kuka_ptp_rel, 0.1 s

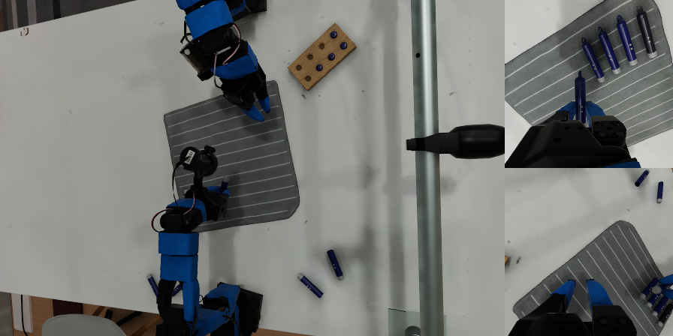R joints -15 -21 35 39 -36, -73 -74 100, -19 56 -81, 39 80 46, 14. L joints -11 11 -3 72 74, 20 65 76, 1 -17 -99, 96 -27 6, 11. Camera -263 -25 665, 34 7 -94, -94 -1 -34

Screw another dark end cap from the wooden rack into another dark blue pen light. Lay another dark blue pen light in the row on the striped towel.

R: PTP_REL {A1 -0.98, A2 0.47, A3 -0.76, A4 1.14, A5 1.88}
R: GRIP(13.8)
L: PTP_REL {A1 -0.51, A2 -0.64, A3 1.47, A4 -0.97, A5 2.56}
L: GRIP(0.0)
